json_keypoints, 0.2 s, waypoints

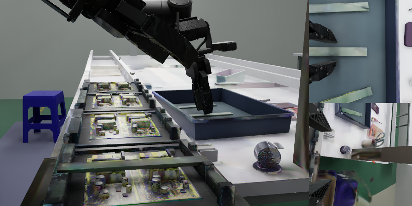R 377 -232 206, 80 9 -59, 12 -99 2, 108. L 561 221 26, 20 2 -98, 7 -100 -1, 48. Camera 237 -718 254, 17 96 -21, 98 -18 0
{"right": {"points": [280.1, -241.8, 276.9, 368.7, -168.2, 204.6, 384.3, -294.8, 207.6]}, "left": {"points": [536.4, 218.3, 143.3, 563.5, 187.4, 25.6, 558.5, 254.9, 26.2]}}

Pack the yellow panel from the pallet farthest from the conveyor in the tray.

{"right": {"points": [297.8, -217.8, 273.5, 384.4, -147.5, 199.8, 401.0, -264.0, 202.3]}, "left": {"points": [533.3, 222.7, 174.0, 560.4, 189.9, 56.8, 557.0, 257.6, 56.7]}}
